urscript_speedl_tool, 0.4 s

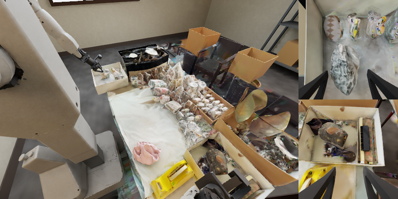R 249 529 69, 59 75 31, 46 0 -89, 49. L -457 610 984, 54 81 21, 39 -2 -92, 70. Camera 721, 0 72 69, 100 0 0

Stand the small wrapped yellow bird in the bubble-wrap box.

speedl(in_tool([0.000, 0.000, 0.000, 0.00, 0.00, 0.00]), a=5) # right
rq_move(116) # right
speedl(in_tool([0.053, 0.066, -0.059, -0.03, 0.03, 0.08]), a=5) # left
rq_move(51) # left
